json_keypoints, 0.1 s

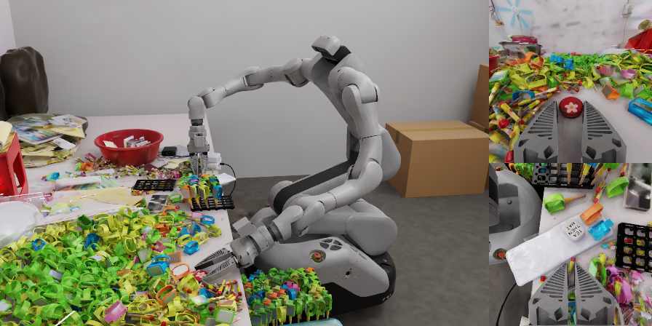R 468 -323 17, 3 22 -98, 99 -16 0, 16. L 665 457 17, 93 1 -37, 1 -100 0, 63. Camera 972 1692 839, -32 -88 -34, -94 34 0
{"right": {"points": [464.2, -348.7, 134.0, 450.8, -320.0, 16.9, 485.8, -325.6, 16.9]}, "left": {"points": [553.6, 455.1, 61.6, 665.5, 415.0, 16.8, 664.3, 498.3, 16.8]}}

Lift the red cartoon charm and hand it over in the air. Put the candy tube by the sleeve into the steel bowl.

{"right": {"points": [463.6, -350.4, 133.0, 454.0, -322.3, 15.9, 481.2, -326.6, 15.9]}, "left": {"points": [553.6, 455.1, 61.6, 665.4, 418.9, 16.8, 664.3, 494.4, 16.8]}}
